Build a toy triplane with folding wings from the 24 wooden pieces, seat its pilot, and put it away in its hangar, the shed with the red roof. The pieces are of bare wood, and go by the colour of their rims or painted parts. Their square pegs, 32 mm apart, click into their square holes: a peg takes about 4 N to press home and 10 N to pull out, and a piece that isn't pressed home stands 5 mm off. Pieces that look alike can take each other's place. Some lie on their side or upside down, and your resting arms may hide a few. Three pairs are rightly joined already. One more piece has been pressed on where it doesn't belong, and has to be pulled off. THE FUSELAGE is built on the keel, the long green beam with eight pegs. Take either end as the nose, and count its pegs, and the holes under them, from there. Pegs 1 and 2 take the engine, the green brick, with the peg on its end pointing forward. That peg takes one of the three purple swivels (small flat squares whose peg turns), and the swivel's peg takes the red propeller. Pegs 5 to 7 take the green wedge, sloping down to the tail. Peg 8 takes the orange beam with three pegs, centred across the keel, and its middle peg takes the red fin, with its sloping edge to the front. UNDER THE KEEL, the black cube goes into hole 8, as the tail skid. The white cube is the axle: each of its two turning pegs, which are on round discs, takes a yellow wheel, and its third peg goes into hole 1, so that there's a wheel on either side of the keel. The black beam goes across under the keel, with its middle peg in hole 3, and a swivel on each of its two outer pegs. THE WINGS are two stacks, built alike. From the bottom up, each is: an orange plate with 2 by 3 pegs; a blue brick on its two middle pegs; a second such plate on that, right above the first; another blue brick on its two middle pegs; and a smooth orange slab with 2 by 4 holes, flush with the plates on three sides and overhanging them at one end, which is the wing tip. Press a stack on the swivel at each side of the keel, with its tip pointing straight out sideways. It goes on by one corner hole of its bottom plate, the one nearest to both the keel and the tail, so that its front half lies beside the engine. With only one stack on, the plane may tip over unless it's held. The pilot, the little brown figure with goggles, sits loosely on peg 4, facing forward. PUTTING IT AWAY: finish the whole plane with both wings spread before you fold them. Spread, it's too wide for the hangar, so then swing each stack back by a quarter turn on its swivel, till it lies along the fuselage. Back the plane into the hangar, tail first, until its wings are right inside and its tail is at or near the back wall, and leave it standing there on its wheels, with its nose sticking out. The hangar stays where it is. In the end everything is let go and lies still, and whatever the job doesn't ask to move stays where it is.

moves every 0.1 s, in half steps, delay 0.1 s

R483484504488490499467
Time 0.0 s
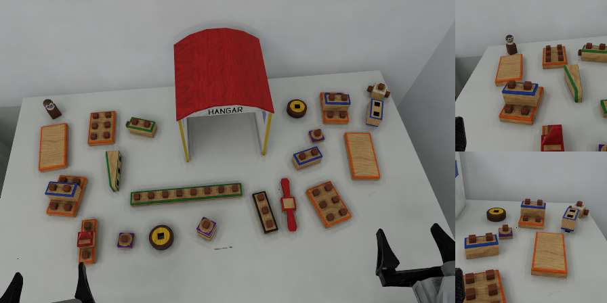C559 R576654297493517598600497508094 L426653282481524595598508518094

R467468509476482496467
R454450515468476495481
R449436523471474493500
R443442528469472493500
